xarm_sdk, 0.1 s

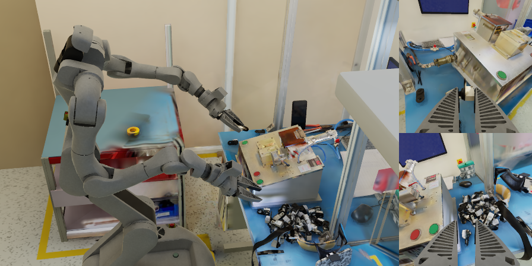R 452 -251 133, 83 -2 -55, -19 -95 -24, 40. L 492 230 122, 68 -51 -53, -58 -82 5, 34. Base. Camera 25 -1521 1324, 13 82 -56, 99 -15 0
right.set_servo_cartesian([451.7, -250.8, 133.1, -156.3, -52.7, -30.5])
right.set_gripper_position(282)
left.set_servo_cartesian([492.0, 230.4, 122.5, 175.0, -57.6, -31.1])
left.set_gripper_position(240)
base.move(0.0, 0.0, 0.0)

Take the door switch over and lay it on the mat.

right.set_servo_cartesian([455.0, -256.1, 95.1, -171.7, -57.5, -24.7])
right.set_gripper_position(296)
left.set_servo_cartesian([507.7, 267.6, 97.8, 177.1, -54.4, -24.3])
left.set_gripper_position(0)
base.move(-0.3, 0.2, 0.0)
